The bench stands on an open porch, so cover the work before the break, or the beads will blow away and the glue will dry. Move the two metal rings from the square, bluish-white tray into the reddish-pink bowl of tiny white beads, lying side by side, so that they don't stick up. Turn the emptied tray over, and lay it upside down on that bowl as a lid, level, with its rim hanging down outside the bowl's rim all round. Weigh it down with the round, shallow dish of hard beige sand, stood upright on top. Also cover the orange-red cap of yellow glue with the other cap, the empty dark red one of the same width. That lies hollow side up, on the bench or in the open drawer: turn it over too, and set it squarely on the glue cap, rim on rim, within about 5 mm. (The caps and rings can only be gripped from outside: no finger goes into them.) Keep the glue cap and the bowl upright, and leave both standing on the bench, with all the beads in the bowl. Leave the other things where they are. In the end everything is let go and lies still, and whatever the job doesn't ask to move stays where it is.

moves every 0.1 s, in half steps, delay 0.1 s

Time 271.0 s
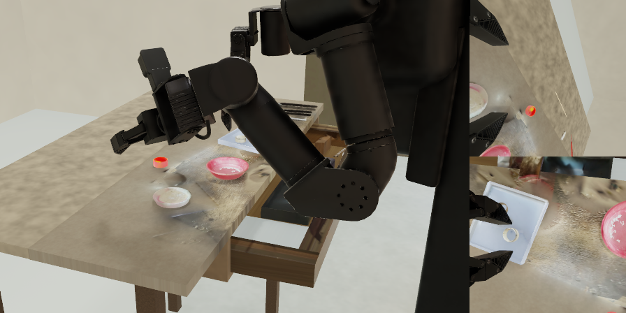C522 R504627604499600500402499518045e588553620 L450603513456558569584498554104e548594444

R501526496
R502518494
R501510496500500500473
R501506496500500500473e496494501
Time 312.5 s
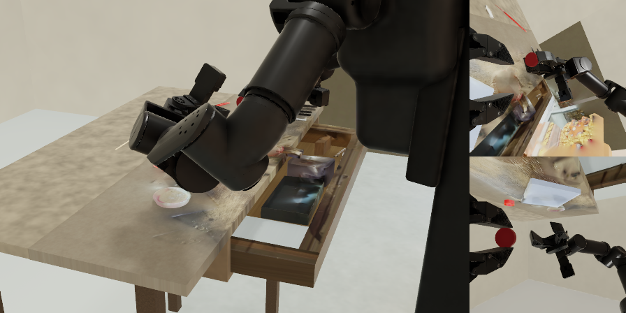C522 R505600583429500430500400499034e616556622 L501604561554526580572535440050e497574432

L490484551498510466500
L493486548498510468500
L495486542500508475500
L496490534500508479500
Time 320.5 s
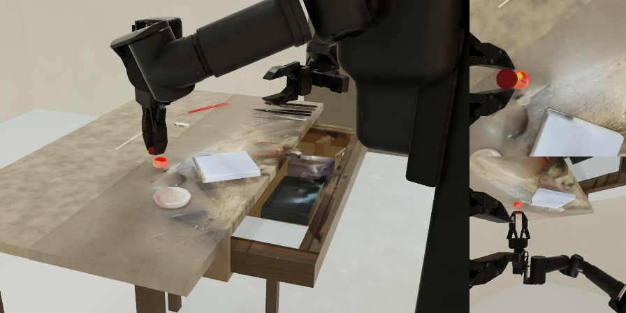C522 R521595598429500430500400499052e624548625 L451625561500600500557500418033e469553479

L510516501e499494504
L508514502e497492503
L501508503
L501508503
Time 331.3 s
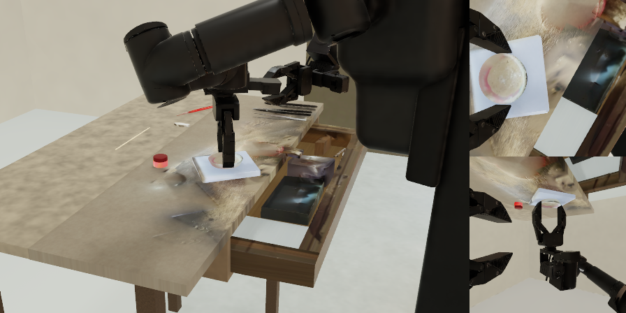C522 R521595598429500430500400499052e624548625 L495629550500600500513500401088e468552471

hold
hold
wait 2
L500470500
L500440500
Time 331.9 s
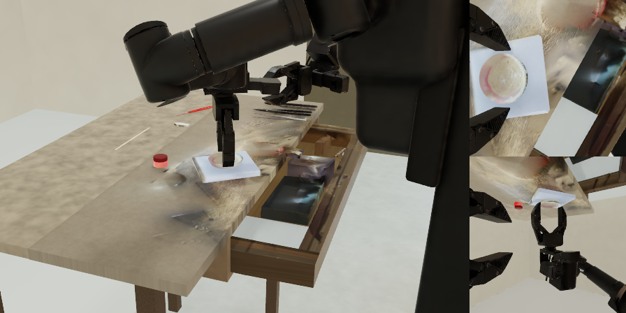C522 R521595598429500430500400499052e624548625 L495629549501600499513499401092e468551471

L496422507
L496422507
L496454505
L496484505e496484501
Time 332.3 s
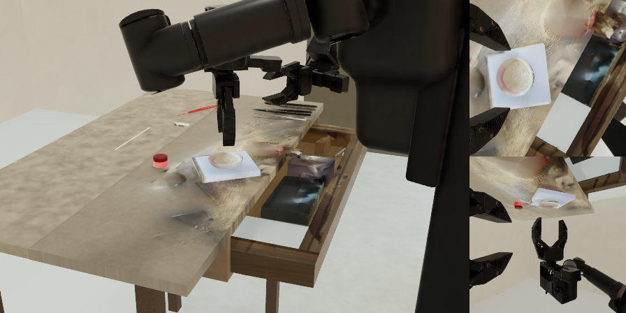C522 R521595598429500430500400499052e624548625 L495616549501600499513499401092e466547471

Le497490501
hold
hold
hold
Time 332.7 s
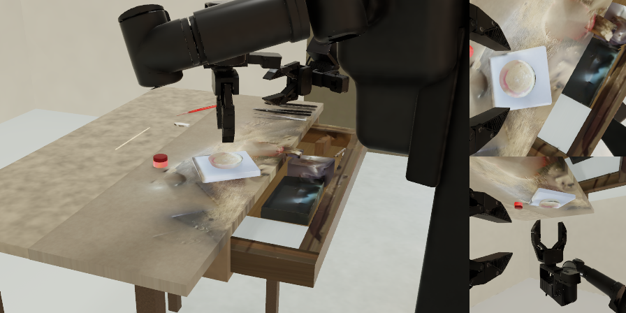C522 R521595598429500430500400499052e624548625 L495614550500600500513500401092e466545471

hold
hold
hold
hold
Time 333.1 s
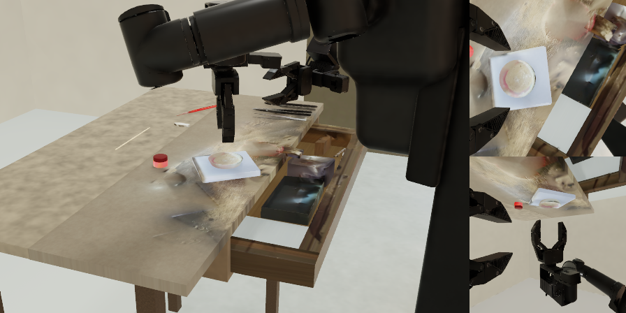C522 R521595598429500430500400499052e624548625 L495614550500600500513500401092e466545471

hold
hold
hold
hold
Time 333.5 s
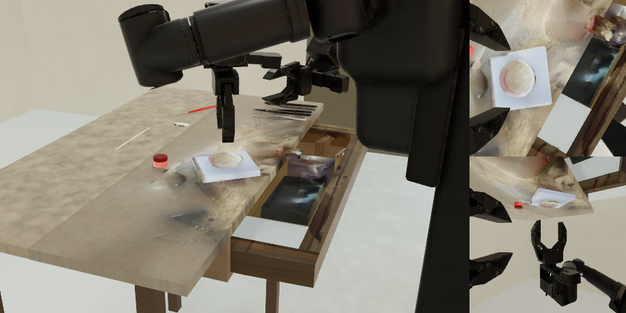C522 R521595598429500430500400499052e624548625 L495614550500600500513500401092e466545471

hold
hold
hold
hold
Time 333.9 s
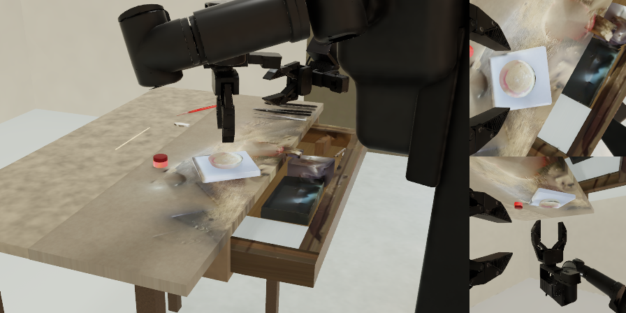C522 R521595598429500430500400499052e624548625 L495614550500600500513500401092e466545471

done
